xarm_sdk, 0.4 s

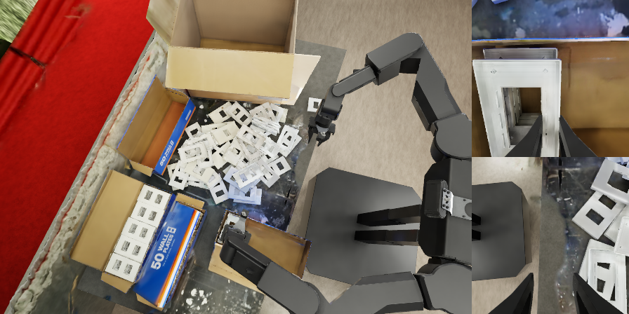R 345 -225 134, 5 57 -82, 100 -10 -1, 36. L 560 202 76, -2 -14 -99, -99 13 0, 15. Camera 554 203 1263, 7 -25 -97, -97 -25 -1
right.set_servo_cartesian([344.8, -225.3, 134.4, -179.4, -34.8, 84.0])
right.set_gripper_position(309)
left.set_servo_cartesian([560.2, 201.6, 76.5, -179.8, -8.3, -97.8])
left.set_gripper_position(130)

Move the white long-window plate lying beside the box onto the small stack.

right.set_servo_cartesian([345.0, -225.2, 134.3, -179.4, -34.8, 84.0])
right.set_gripper_position(301)
left.set_servo_cartesian([561.0, 201.6, 67.6, -179.7, -8.1, -97.5])
left.set_gripper_position(0)
